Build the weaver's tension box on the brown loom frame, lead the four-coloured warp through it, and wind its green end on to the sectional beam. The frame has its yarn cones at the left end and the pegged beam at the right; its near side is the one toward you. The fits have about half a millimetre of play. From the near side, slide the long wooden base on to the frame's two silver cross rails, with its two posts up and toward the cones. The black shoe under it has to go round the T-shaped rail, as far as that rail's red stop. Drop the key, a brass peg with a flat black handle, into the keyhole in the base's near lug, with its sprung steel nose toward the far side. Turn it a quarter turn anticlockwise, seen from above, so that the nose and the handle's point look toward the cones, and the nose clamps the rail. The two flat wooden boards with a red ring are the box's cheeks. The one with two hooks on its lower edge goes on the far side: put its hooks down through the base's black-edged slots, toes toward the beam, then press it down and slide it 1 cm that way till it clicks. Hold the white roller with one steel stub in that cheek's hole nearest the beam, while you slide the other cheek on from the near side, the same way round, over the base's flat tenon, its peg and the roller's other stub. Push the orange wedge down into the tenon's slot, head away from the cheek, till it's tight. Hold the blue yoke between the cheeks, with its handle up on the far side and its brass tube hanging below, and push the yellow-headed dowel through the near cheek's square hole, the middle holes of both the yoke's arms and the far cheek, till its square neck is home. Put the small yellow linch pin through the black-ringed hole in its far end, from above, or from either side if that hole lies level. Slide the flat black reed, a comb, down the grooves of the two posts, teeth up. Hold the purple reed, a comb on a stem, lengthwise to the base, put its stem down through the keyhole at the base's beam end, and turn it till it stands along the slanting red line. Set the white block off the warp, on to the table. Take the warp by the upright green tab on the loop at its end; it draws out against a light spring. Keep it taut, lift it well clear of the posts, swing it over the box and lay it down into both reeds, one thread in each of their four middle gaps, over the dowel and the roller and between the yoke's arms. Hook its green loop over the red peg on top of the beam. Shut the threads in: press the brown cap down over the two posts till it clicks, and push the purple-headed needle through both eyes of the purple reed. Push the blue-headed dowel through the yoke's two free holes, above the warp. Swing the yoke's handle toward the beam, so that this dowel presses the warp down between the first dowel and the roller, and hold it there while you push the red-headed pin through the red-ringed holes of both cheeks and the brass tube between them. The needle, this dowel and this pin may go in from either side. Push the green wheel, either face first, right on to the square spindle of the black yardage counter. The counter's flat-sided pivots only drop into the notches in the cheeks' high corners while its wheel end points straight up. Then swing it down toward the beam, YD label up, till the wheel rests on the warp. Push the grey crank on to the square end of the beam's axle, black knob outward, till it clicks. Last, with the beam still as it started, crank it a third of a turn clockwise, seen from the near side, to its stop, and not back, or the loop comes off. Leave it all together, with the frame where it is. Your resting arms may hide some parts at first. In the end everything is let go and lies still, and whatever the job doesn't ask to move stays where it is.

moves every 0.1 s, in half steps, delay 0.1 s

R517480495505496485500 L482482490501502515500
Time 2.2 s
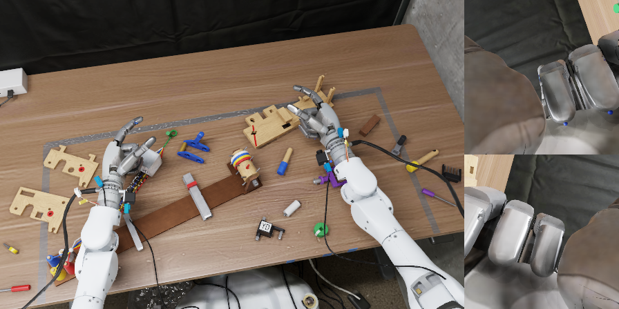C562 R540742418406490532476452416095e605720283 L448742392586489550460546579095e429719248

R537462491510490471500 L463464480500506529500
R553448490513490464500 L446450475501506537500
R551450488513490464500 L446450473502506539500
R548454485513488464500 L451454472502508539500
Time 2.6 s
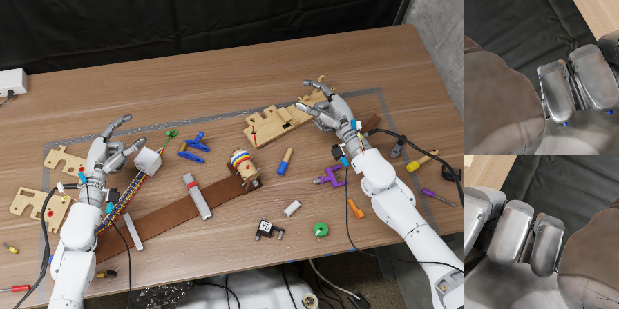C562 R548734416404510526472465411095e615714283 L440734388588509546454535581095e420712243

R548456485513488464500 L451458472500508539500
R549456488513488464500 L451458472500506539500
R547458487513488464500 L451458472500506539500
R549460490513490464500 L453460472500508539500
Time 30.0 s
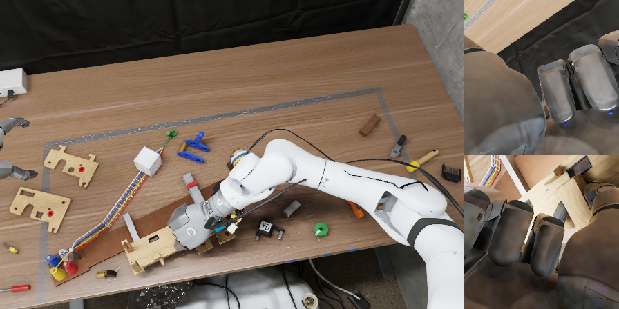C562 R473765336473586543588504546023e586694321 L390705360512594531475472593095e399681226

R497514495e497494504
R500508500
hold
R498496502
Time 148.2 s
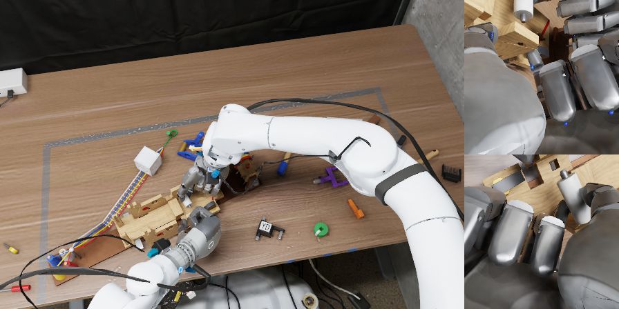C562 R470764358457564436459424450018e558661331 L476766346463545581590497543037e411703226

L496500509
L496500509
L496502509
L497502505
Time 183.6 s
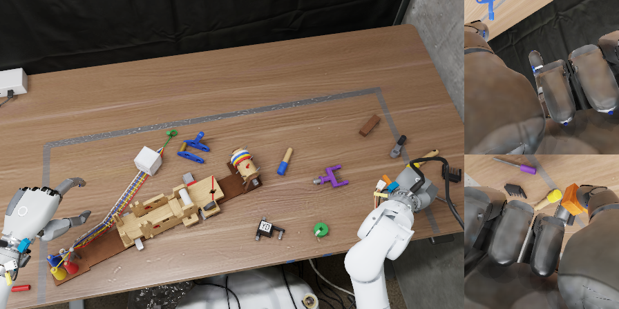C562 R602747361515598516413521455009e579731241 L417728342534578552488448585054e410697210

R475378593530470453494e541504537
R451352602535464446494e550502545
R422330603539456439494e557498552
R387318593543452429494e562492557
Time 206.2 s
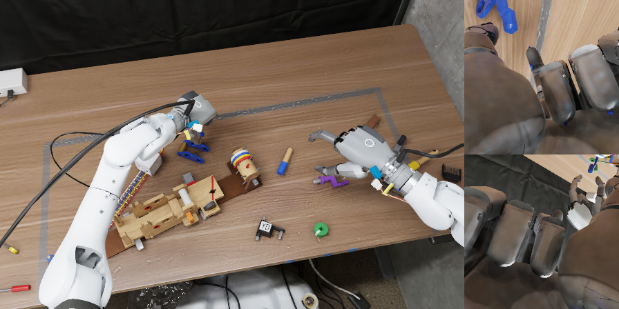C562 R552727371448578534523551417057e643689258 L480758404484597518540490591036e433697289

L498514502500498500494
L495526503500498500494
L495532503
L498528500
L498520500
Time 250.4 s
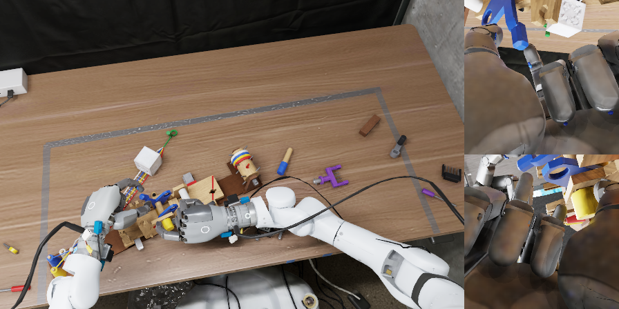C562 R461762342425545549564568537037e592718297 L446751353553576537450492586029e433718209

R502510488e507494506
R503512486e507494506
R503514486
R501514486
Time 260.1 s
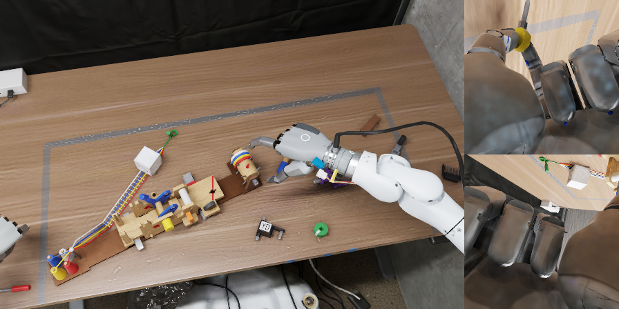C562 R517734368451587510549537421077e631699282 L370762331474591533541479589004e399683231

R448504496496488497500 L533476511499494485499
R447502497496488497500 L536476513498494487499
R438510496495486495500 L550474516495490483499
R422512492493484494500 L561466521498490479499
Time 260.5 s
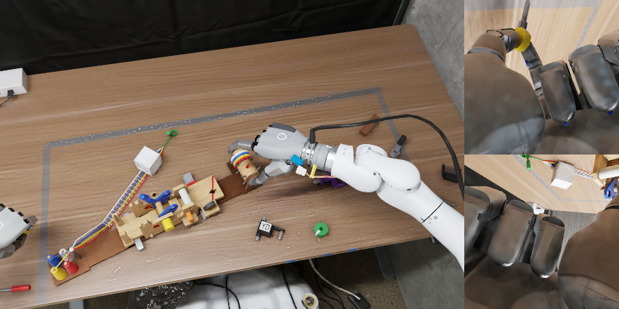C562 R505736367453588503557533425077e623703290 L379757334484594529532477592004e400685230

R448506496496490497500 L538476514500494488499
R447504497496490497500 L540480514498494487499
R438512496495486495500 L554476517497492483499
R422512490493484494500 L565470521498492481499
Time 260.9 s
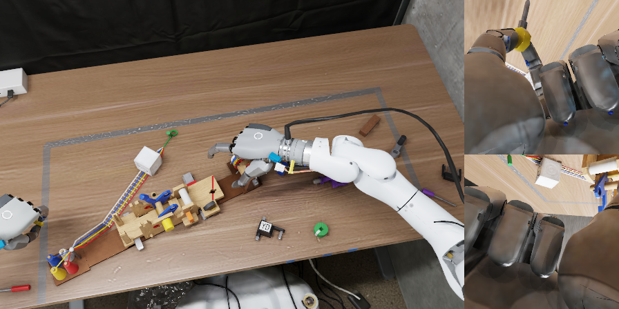C562 R494739366456590496564528429077e614706297 L388752338493596527524475594004e401688228

R448506496496490497500 L540480512498494489499
R450506496496490497500 L542484513498496489499e501500486
R442514496495488495500 L554480517497492483499e503502484
R426514491493484494500 L566482515495492483499
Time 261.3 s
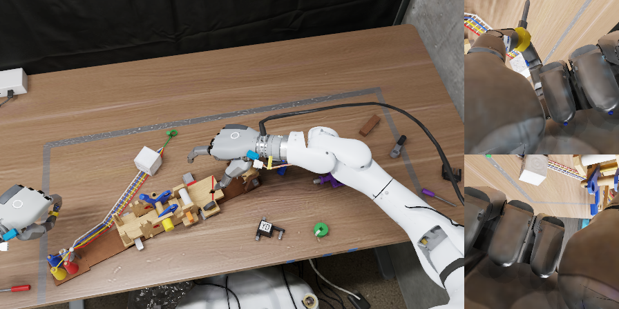C562 R483741365460591489571524433077e604706305 L398747342502596526516474595004e403691226

R452506494496490497500 L544494507498496491499
R462504498496492497500 L545490511498496489499
R460508498496492497500 L556482517497490483499
R450510494495490497500 L569480520498490481499
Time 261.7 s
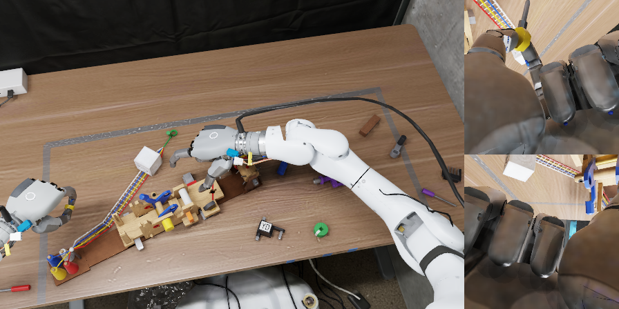C562 R473742364462591484576520438077e594705311 L408744346511596525507474596004e404693224

R468506496496492497500 L547492510498496489499
R488502498 L547490512498496487499
L558486518495492483499
L574486519496492481499
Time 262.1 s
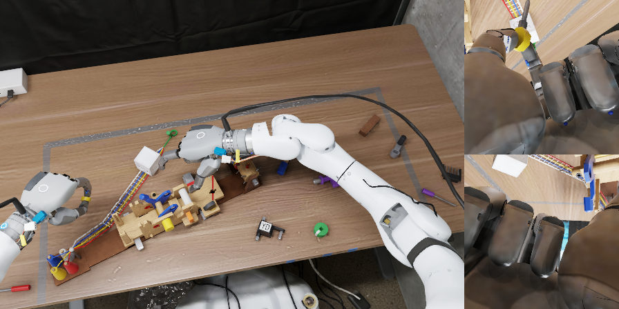C562 R469743364464592482578519440077e589704314 L419741349520595524499476597004e407697222

L551492510498496487499
L551494510499494485499
L560492518496490481499
L574492519497490477499
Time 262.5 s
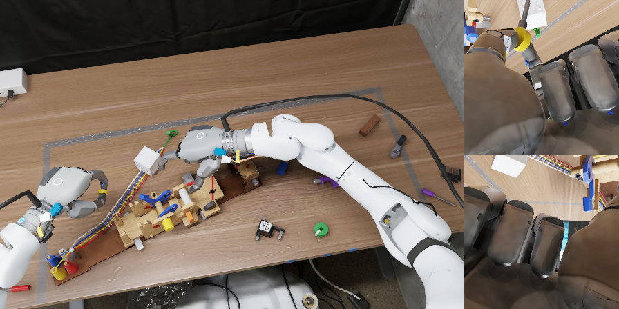C562 R469743364464591481578518440077e589704314 L429739352529593524490478597004e410702221

L576494519497490475499
L576494519495488473499
L558498514496490479499
L554502513497490477499
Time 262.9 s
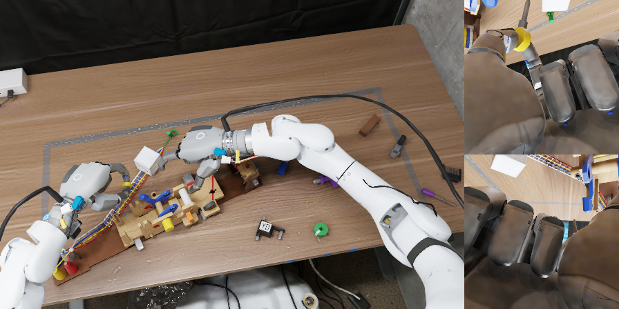C562 R469743364464591481578518440077e589704314 L442739356542587525479483596004e416708220

L554508515496486471499
L541508508496492479499
L529516506496492479499
L519524506497486473499
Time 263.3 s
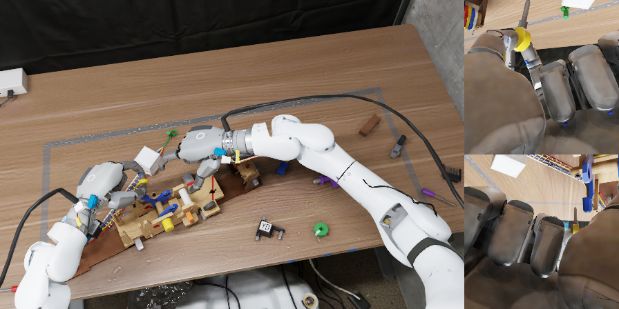C562 R469743364464591481578518440077e589704314 L449740359554580527469490594004e422714220

L518522502496490479499
L509524498498496491499
L502520500
L502522498
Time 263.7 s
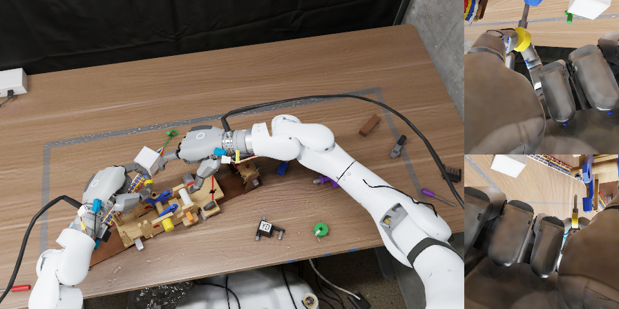C562 R469743364464591481578518440077e589704314 L451745359560575529463494593004e426717219

L502518498
L502514498
L502514500498500498499
L502514500
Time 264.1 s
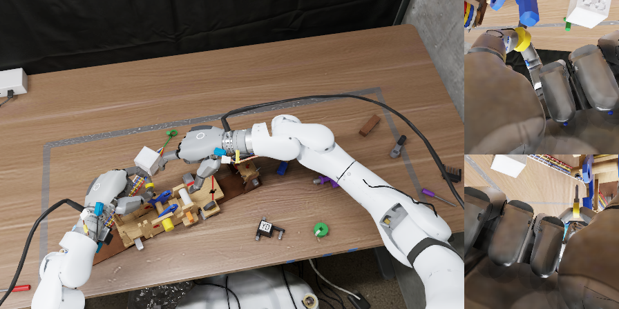C562 R469743364464591481578518440077e589704314 L451748359560575528463495593004e426717219

L502510500
L502504500
hold
hold
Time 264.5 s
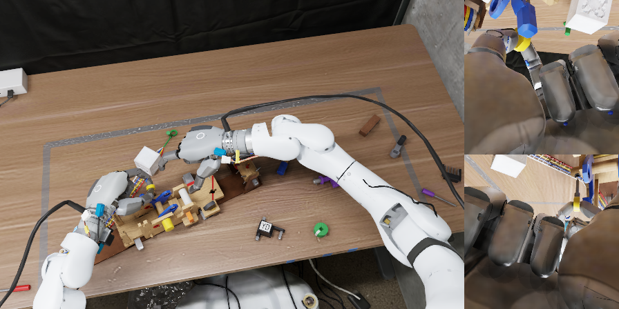C562 R469743364464591481578518440077e589704314 L451750359560575528463495593004e426717220

hold
L500502500500504502499
L500508500497506505499
L498506500497504504499
hold
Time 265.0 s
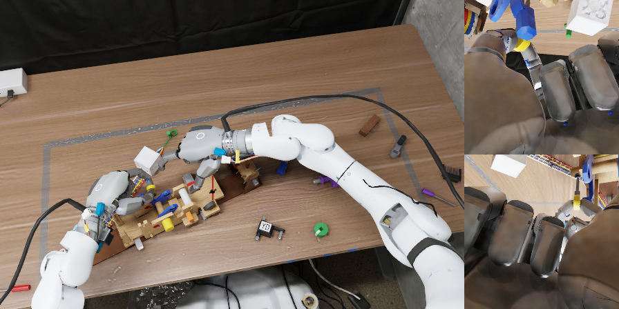C562 R469743364464591481578518440077e589704314 L451751359560576526465495594004e426717221

hold
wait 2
L500500500497502504499
L500502500497504505499
hold
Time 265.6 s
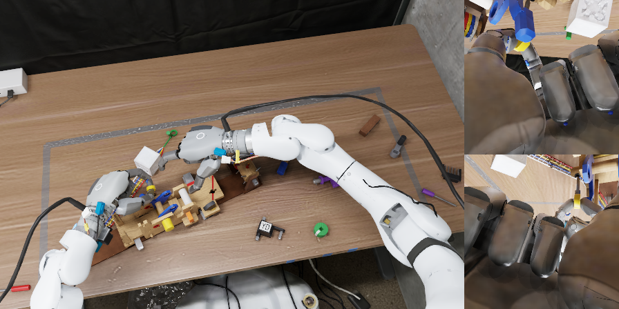C562 R469743364464591481578518440077e589704314 L451751359559577524466496594004e425717221

hold
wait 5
L498500500
hold
hold
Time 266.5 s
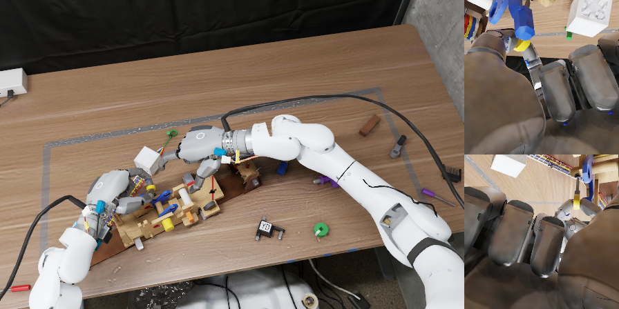C562 R469743364464591481578518440077e589704314 L451751359558578524467496594004e424716222

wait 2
L500502500
L500506500
L500508500
L502508500
L502512500
L502516500
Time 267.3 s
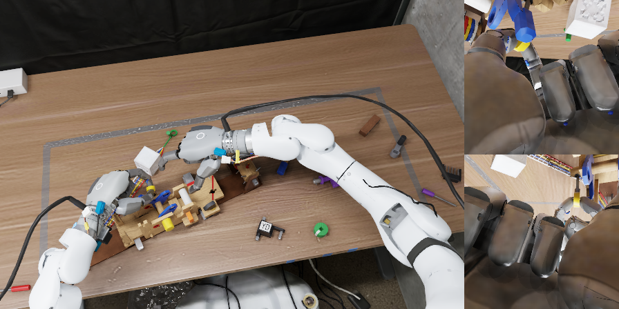C562 R469743364464591481578518440077e589704314 L451752359558578524467496594004e424716222

L500516500
L500514498
L500510500
L502508500
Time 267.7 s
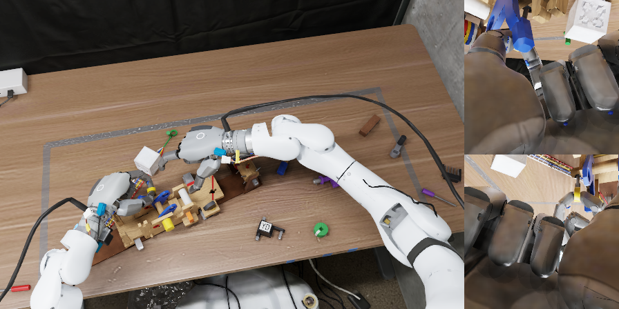C562 R469743364464591481578518440077e589704314 L451754359558578524467496594004e425717222

L502508500
L500506500
L500504500
hold
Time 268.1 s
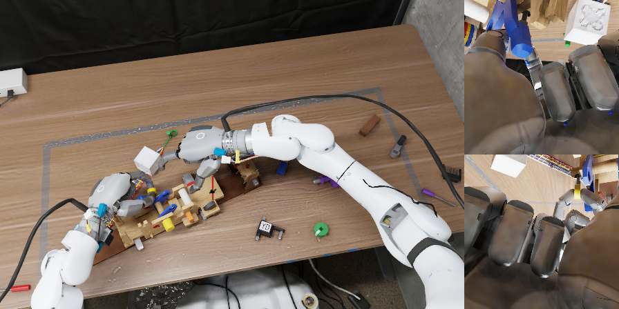C562 R469743364464591481578518440077e589704314 L451755359558578523467496594004e425717222

hold
L500502500500500498514
L500500500500500500514
L500498500500500500520
L502494500500500500514
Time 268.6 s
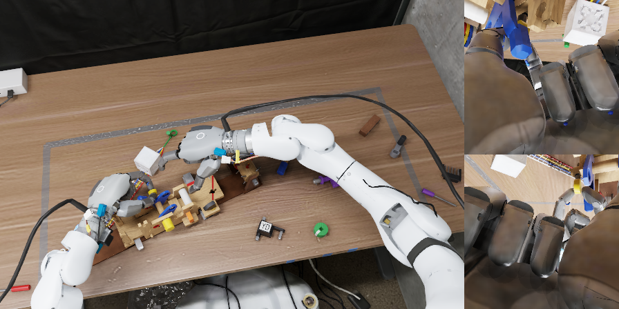C562 R469743364464591481578518440077e589704314 L451755359558578524467496594018e425717222

L502492498500500500506
L500490498
L498494500
L498498500
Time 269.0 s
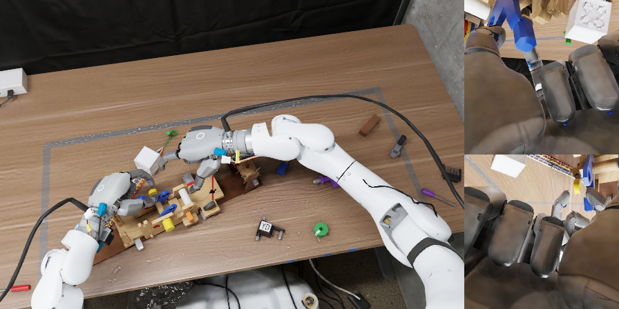C562 R469743364464591481578518440077e591704313 L451754359558578524467496594023e425717222

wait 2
R530504502500512500500 L498474500
R558508504498526500500 L498448498
R549510500498518500500 L498456500
R548510495498516502500 L489460496511502508534
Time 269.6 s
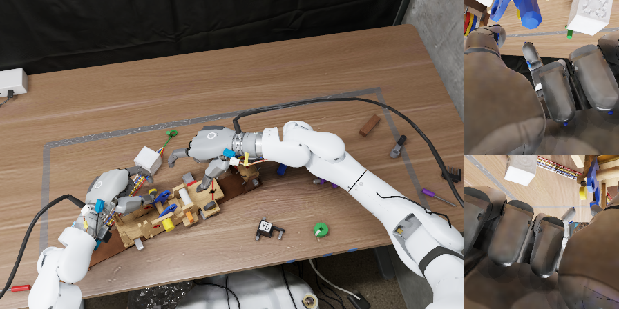C562 R477744364463592485571517432077e598707307 L451747359558578524467496594024e424715221

R561506500498524502500 L480456488516504513534
R569510504498526502500 L476450487517504516516
R568510497498524502500 L463460482517504516500
R572508498498526502500 L452468476517506516500
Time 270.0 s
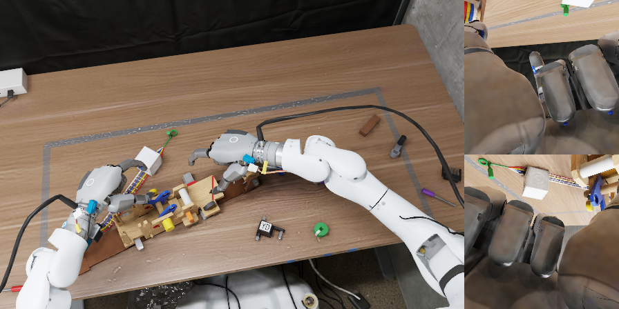C562 R489745365460591490559517421077e609709297 L447738357552579532471481594057e421713218

R575508501498526502500 L442472474515504515500
R576510499498526502495 L438478473515502515500
R576510499498526502495 L437482471515504515500
R576510499498526502500 L435488468516504513500
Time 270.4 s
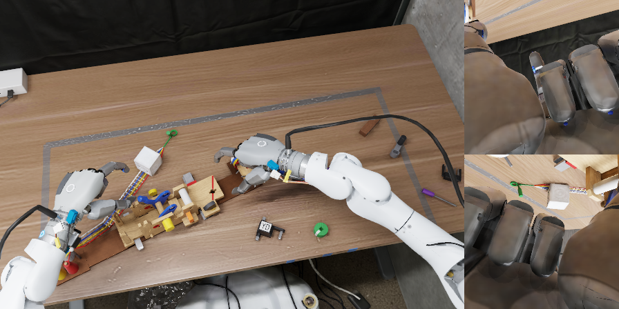C562 R503746366457590497543517411076e620709286 L436733352545580539477468592057e418709214

R549506498498516500500 L453492480509500508500
R549506498498516500500 L457494481507500507500
R561504502498522502500 L454488476512504513500
R577508503498524502500 L440486474514504513500
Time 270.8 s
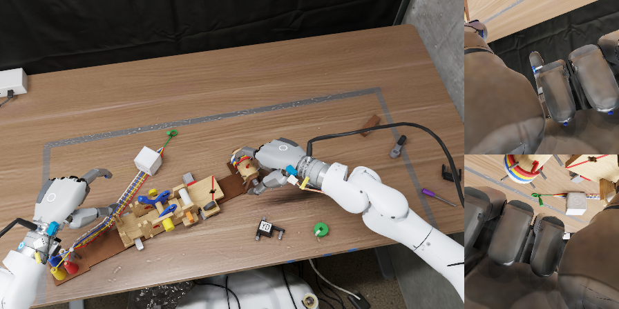C562 R517747367456590502527515405075e627707276 L426731347539580546483457589057e416706212

R551506498498516500500 L457490483509502508500
R553506499498516500500 L466490487507500507500
R563504501498520502500 L469486483509502508500
R579508504498526500500 L461484482511502508500
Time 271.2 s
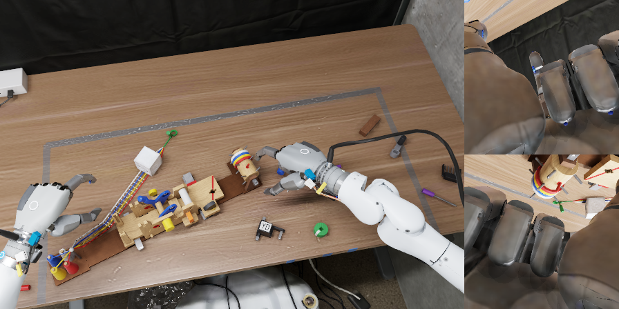C562 R527748367456590506517514402075e632704269 L420728344536579550486452586057e415704212

R553506501498518500500 L472490488507500507500
R551506498498516500500 L486496497
R565504503500520502500
R577506503498524500500
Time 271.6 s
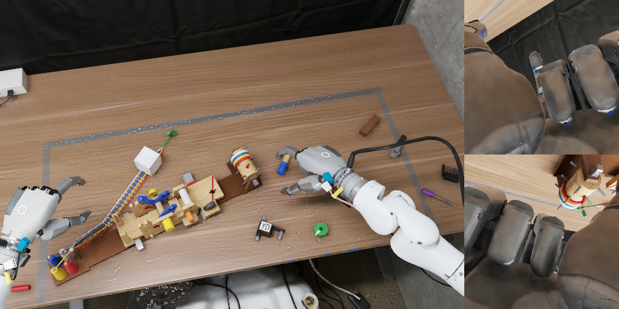C562 R538749368457590511503514401075e635702262 L416727342534578552487449585057e414703212

R553506499498516500500
R551502500500516502500
R565502503498522502500
R577506503498526500500
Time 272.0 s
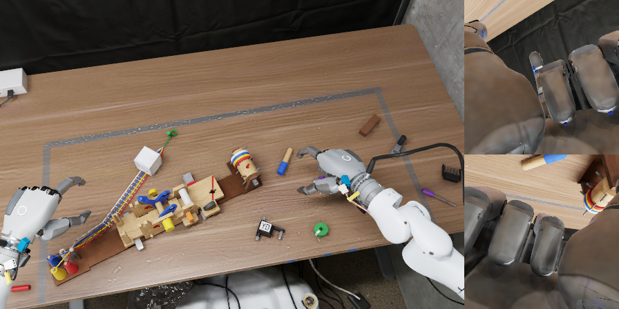C562 R550750368459590515489512401075e637700254 L417727342534578552488449585057e414703212

R551504500500516500500
R551504500498516502500
R565502503498522502500
R578502506500526500500e491510453
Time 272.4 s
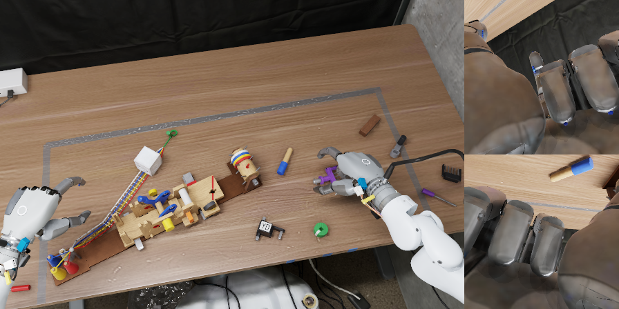C562 R562751369461590519476510403075e637700247 L417727342534578552488449585057e414703212

R553502503500516500500e491510465
R553504501498516502500
R567504503498522502500
R578506506498526502500
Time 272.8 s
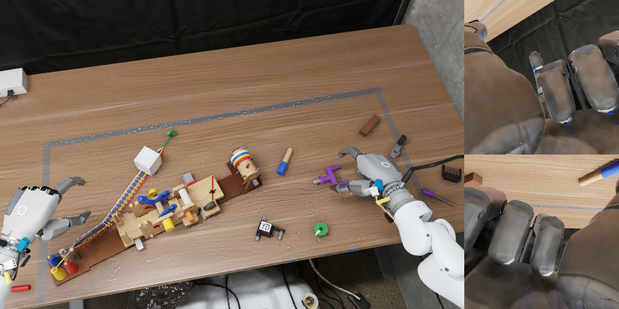C562 R574752369463590524463509408075e636701241 L417727342534578552488449585057e414703212

R551502502500518500500
R551500502500518500500
R562502504500522502500
R578504506498526502500
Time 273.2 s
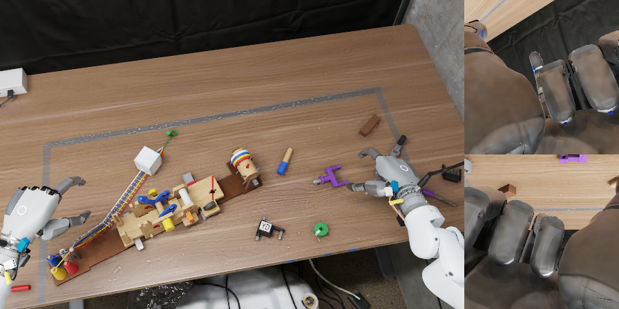C562 R585752370466590528450508414075e635702237 L416727342534578552488449585057e414703212

R553502503498518500500
R550502504500518500500
R560504504500522502500
R575504505498526502500
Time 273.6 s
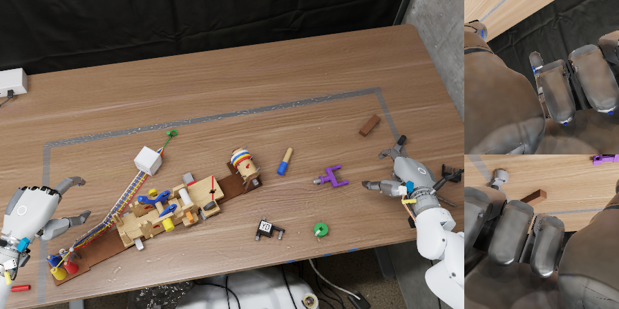C562 R597754370470590531438506422075e633704234 L416727342534578552488449585057e414703212

R578502508498528500500
R576502509500530500500e476528497
R568504508500526500500e476528499
R564508507499528504500
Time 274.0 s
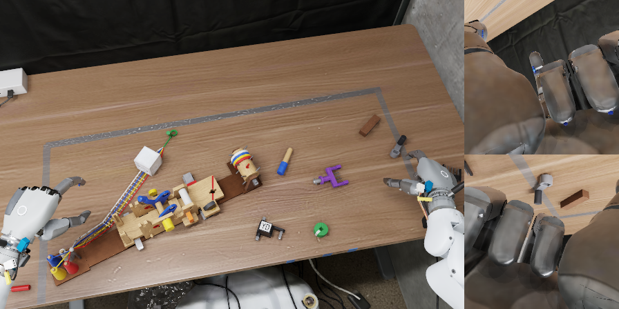C562 R612755371477591535424505435075e630707234 L416727342534578552488449585057e414703212

R570506506498530502500
R560504508498526502500
R557504510500526502500
R564508509500530502500
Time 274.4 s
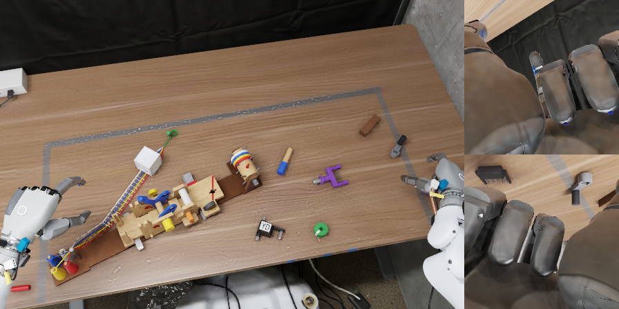C562 R625757372482591537413503451075e626711237 L416727342534578552488449585057e414703212

R550506506500524500500
R549506510500526500500
R561510510498534502500
R541506508500524502500e470530535
